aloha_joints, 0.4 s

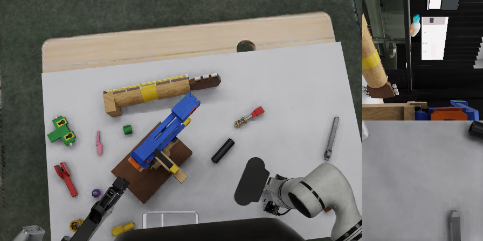R joints -10 117 -128 -93 9 76 330, 135 -199 30, 0 1 -100, 88 -48 0, 29. L joints 18 -119 102 21 37 97 -103, 186 129 215, 74 -67 1, -1 0 100, 62. Camera 147 14 1018, 19 -2 -98, -11 -99 0
[0.321, -2.079, 1.781, 0.358, 0.646, 1.690, -1.792, 0.99, -0.177, 2.050, -2.234, -1.622, 0.159, 1.326, 5.768, 0.47]

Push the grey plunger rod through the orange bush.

[0.321, -2.079, 1.781, 0.358, 0.646, 1.690, -1.792, 1.00, -0.140, 2.027, -2.271, -1.567, 0.182, 1.272, 5.814, 0.45]
